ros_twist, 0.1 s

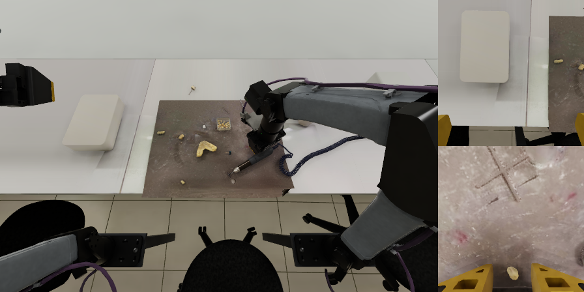R 308 -143 12, 0 0 -100, 52 -85 0, 25. L 274 361 309, 48 1 -88, 3 -100 0, 93. Camera 55 0 555, 42 0 -91, 0 -100 0

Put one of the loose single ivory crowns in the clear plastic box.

right_twist: {linear: {x: 0.000, y: 0.000, z: 0.000}, angular: {x: 0.00, y: 0.00, z: 0.00}}
right_gripper: {position: 0.022}
left_twist: {linear: {x: 0.000, y: 0.000, z: 0.000}, angular: {x: 0.00, y: 0.00, z: 0.00}}
left_gripper: {position: 0.093}
